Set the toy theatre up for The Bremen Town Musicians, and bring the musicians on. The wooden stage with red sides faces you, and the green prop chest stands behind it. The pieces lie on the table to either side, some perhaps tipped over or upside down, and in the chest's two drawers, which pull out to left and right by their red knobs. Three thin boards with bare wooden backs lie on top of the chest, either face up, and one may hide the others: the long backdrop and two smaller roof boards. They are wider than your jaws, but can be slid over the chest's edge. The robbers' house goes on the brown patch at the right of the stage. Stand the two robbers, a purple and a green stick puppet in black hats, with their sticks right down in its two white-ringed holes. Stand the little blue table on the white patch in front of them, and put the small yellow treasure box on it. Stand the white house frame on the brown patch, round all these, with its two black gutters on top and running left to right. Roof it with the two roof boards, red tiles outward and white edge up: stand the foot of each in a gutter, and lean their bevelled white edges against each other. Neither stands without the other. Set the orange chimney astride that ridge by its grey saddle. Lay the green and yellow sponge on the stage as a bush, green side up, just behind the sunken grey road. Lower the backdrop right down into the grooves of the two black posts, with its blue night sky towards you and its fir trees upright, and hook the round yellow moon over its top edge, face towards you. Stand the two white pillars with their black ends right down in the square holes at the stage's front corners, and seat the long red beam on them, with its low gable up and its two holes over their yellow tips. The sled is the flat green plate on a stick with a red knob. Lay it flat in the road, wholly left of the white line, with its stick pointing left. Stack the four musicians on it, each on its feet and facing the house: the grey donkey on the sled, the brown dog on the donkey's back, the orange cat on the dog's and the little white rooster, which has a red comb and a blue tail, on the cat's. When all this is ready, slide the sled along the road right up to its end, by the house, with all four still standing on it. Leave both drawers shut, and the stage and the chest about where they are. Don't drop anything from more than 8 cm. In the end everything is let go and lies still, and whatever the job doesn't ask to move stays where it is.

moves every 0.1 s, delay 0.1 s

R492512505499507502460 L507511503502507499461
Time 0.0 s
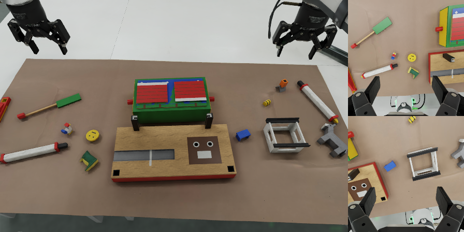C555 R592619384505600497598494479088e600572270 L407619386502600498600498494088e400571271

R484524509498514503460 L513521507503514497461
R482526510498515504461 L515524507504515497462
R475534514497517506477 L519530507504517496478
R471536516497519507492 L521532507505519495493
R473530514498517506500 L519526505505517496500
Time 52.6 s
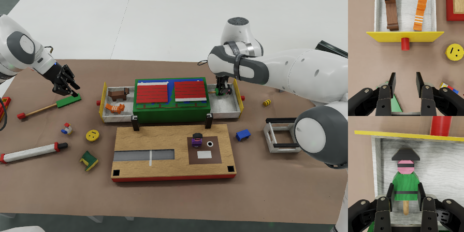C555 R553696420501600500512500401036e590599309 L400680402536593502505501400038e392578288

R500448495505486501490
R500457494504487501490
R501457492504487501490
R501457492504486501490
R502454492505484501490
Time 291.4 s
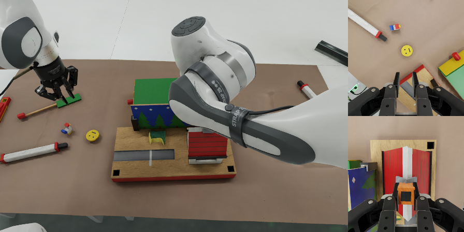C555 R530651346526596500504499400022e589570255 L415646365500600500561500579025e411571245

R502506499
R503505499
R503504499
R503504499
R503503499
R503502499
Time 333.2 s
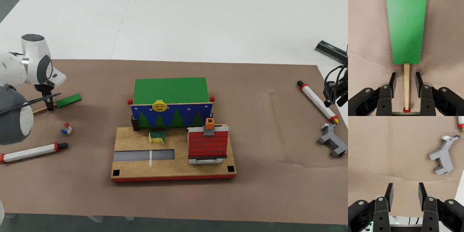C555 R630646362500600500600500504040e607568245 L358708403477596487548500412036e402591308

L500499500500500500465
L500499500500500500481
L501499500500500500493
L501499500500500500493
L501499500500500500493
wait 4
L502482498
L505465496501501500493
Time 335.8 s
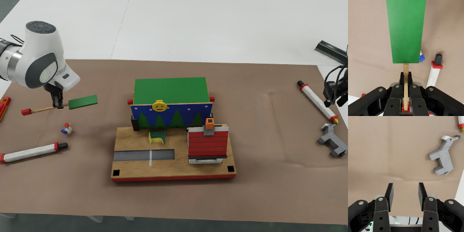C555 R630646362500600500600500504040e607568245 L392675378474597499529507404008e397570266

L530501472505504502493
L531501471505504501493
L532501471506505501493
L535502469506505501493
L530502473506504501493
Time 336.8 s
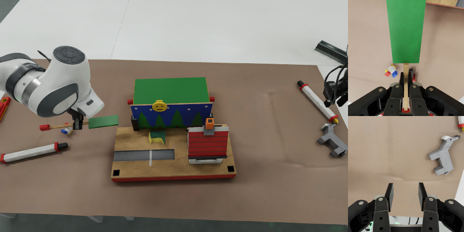C555 R630646362500600500600500504040e607568245 L416676358472596506517511402008e393569250

L530511475507505500493
L534514473507505500493
L528513477506504500493
L529514476506505500493
L528515478506505500493
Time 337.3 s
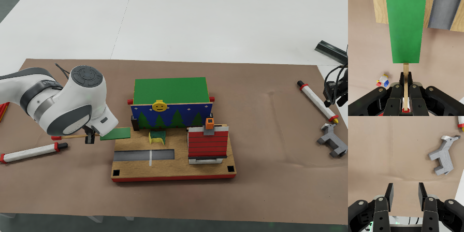C555 R630646362500600500600500504040e607568245 L427680349471595510511514402008e392570246

L528516478507505500493
L526515479506504499493
L519511485506503499493
L513511489505503499493
L508512493505502499493
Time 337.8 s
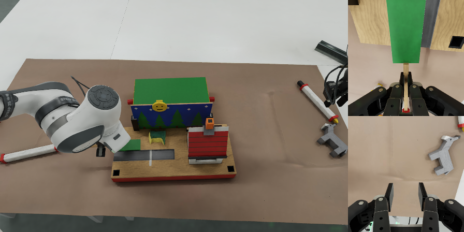C555 R630646362500600500600500504040e607568245 L436685342471595514506516401008e393570245

L506513495505502499493
L506513495505501499493
L507513496504501499493
L507513496504501499493
L508513497504501499493
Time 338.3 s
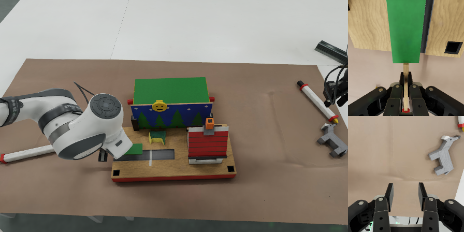C555 R630646362500600500600500504040e607568245 L437688340472595515505517402008e393570245

L508514498504501499493
L507512499503501499493
L506510500503501499493
L506509501503501500493
L506508501503501500493
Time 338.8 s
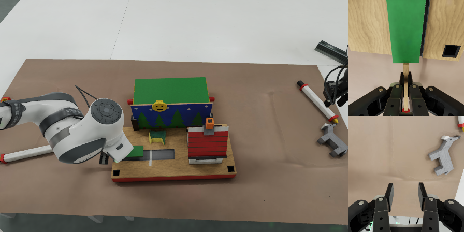C555 R630646362500600500600500504040e607568245 L438690339472595516505518402008e393570245

L506508501
L506508501
L505507500
L503505500
L501502501
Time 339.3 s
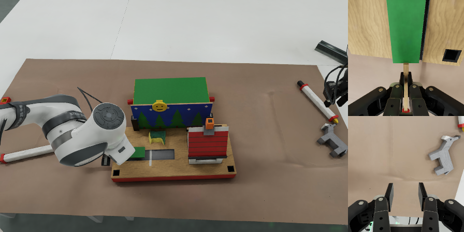C555 R630646362500600500600500504040e607568245 L440692338472594519504520402008e393570246

hold
L498499502
L499499501
hold
hold
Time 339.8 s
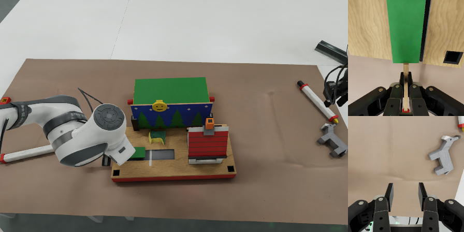C555 R630646362500600500600500504040e607568245 L439692339472594519504521402008e393570246

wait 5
L500501500
L500504500500500499493
L500507500
L500510500500500498493
L499512499
L499513500
L498511500
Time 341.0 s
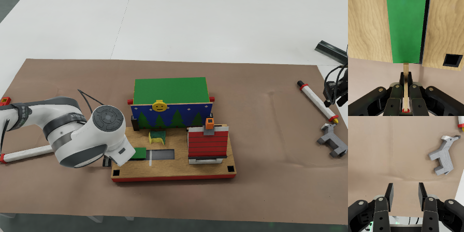C555 R630646362500600500600500504040e607568245 L440694339474595519504521402008e394570247

L498508501
L498506501
L498504501
L498504501
L498503501
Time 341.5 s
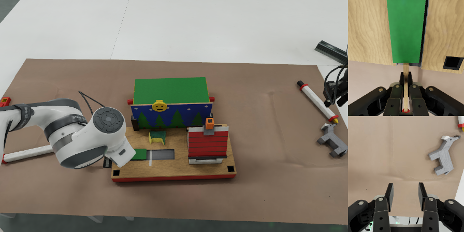C555 R630646362500600500600500504040e607568245 L440695338474595519504521402008e394569248

L498503501
L498502501
L498502501
L498501500
hold
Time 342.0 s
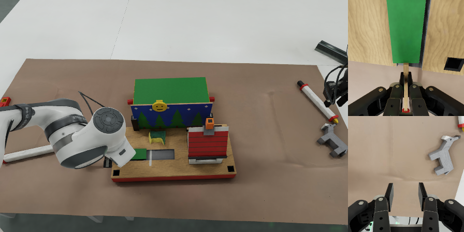C555 R630646362500600500600500504040e607568245 L440696339474595519504521402008e394569248

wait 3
L500500498
L500500497
L500500495
L501501494500499500493
L501501493
L501501492
L501501492497500499493
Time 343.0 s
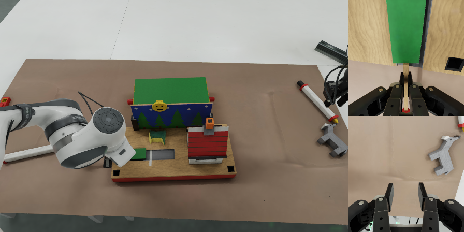C555 R630646362500600500600500504040e607568245 L440696339474595519505521402008e395569248

L501502492493500499493
L501502492490500499493
L501502492488500499493
L501502494486500499493
L503502496485500499493
L504502497485501499493
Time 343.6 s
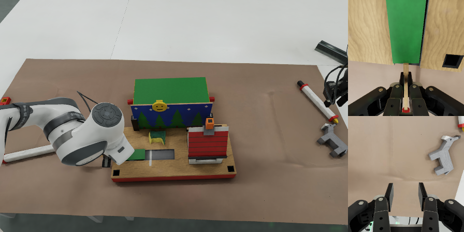C555 R630646362500600500600500504040e607568245 L439697338475596512506514401008e395569249

L505502498485501499493
L506501499488501499493
L507500500491500499493
L507499499493500499493
L507499499495500499493
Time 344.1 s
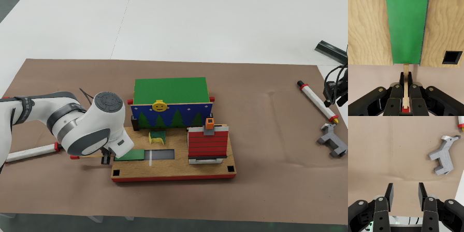C555 R630646362500600500600500504040e607568245 L438697338474597502506504400008e397569253

L507499499495501498493
L507499499495501498493
L507499499496500498493
L507499499496500499493
L507498499
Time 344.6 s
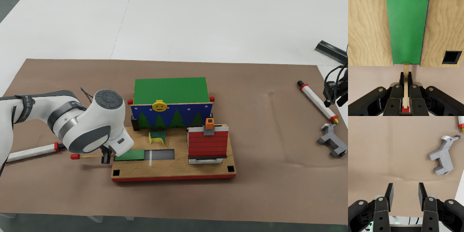C555 R630646362500600500600500504040e607568245 L439697338475597500506501400008e398569255

L506498499
L503498499
L500498499
L498498498
L498498498
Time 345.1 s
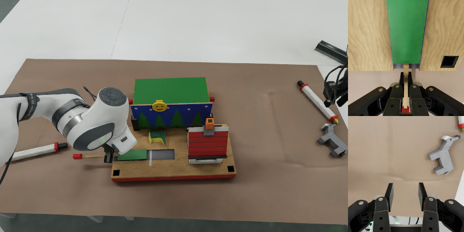C555 R630646362500600500600500504040e607568245 L441697338475597498506499400008e399569257

L498498499
L498498499
L498498499
L498498499
L498498499
L498498499
L498498499501500499518
L498498499501500499518
L499499499501500500518
L499500498500500500507
L498501497
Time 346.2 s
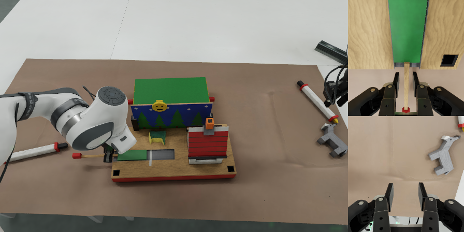C555 R630646362500600500600500504040e607568245 L440696338475597498506500400026e398569256

L499502498
L499502499
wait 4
L503494501
L506488502
L509474503
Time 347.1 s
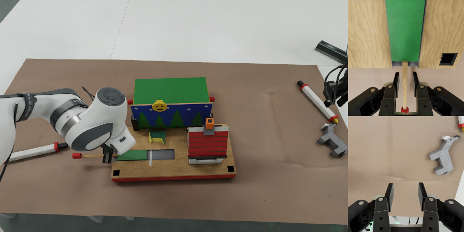C555 R630646362500600500600500504040e607568245 L440697337475597498506499400026e398569255

L512461503
L514452504
L515448504
L512462518500500496500
L508479532500500492500
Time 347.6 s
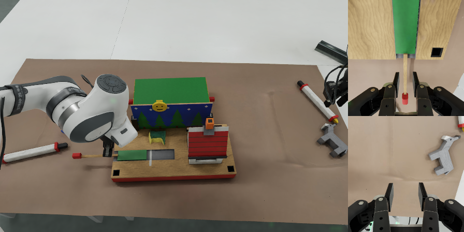C555 R630646362500600500600500504040e607568245 L443684338476597498506499400026e396569252

L504494545500500490500
L500502541500500492500
L501507547500499491500
L505510551500499490500
L507511558500500488500
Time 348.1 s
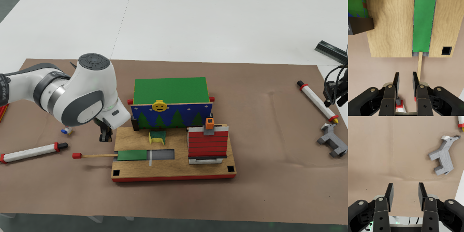C555 R630646362500600500600500504040e607568245 L444678349488599499505500400026e395569253

L505511551500500491500
L504511553501500491500
L505510555501499491500
L505510559501499489500
L503510551501499492500
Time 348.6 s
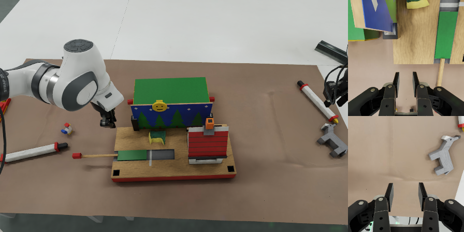C555 R630646362500600500600500504040e607568245 L445679363504600500505499400026e398570261

L502511553501500492500
L503511555501500492500
L504511560501500490500
L502512553501500493500
L501513555501500493500
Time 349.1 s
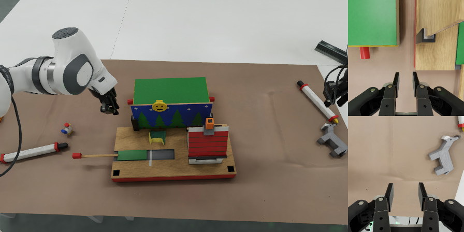C555 R630646362500600500600500504040e607568245 L445678378519598500505500400026e402571270

L502514556501500492500
L503513557501500491500
L501513552500500493500
L503520542499500495500
L507524532498500497500
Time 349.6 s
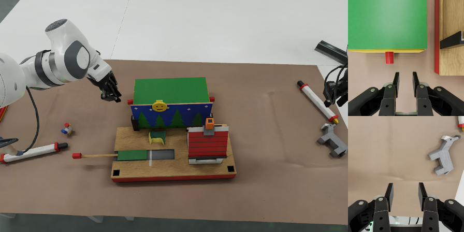C555 R630646362500600500600500504040e607568245 L445679394531595503505501400026e407575281

L509526525
L510526521498501499500
L509523519
L508521517499500499500
L506520516
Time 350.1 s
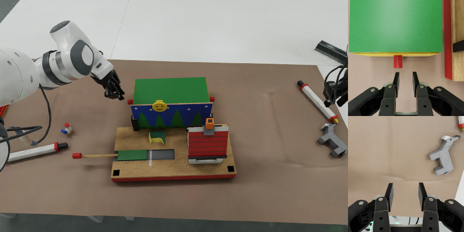C555 R630646362500600500600500504040e607568245 L447684400535594502505500400026e409578288

L506520516
L506520516500500499500
L506519516
L505518515
L504516513
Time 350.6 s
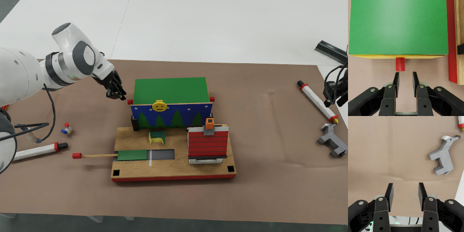C555 R630646362500600500600500504040e607568245 L448686401537593502505500400026e410580290

L504514512
L504513512
L504513512
L503513510
L502510508
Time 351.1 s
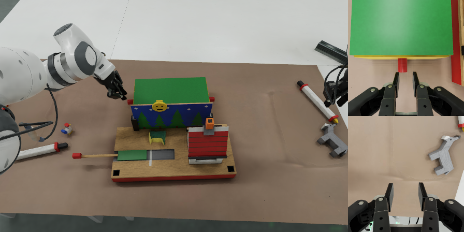C555 R630646362500600500600500504040e607568245 L448688403537593502505500400026e411581292

L501506505
hold
L500497499
L499495497
L499496496
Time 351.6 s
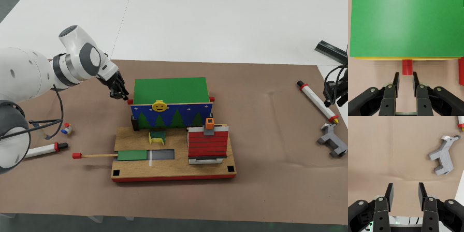C555 R630646362500600500600500504040e607568245 L449691406536593502505500400026e412583295

L499497496
L500497496
L500497495
L500497495
L500497495
L500498495
L500500495
L500501495
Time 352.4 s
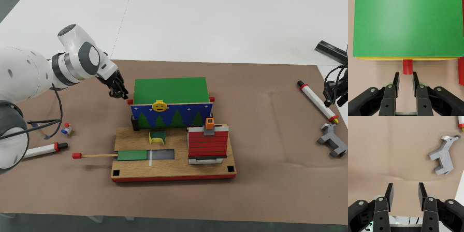C555 R630646362500600500600500504040e607568245 L449690406536593503505501400026e412582294

L500501497
hold
hold
hold
hold
L500500500500500500523
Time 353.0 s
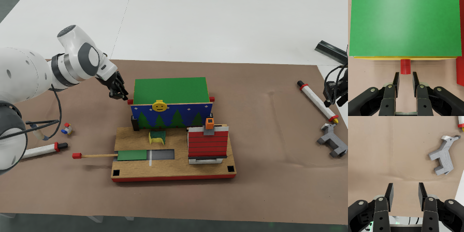C555 R630646362500600500600500504040e607568245 L449690405537593502505500400026e412582294

L500500500500500500523
L500500500500500500521
L500500500500500500509
hold
hold
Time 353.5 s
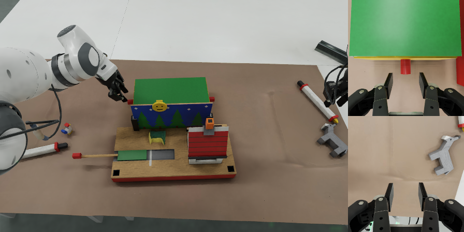C555 R630646362500600500600500504040e607568245 L449690404537593502505500400049e412582294

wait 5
L503508501
L505514501
L507519501
L506518503
L505519507
L505519509
L504519510
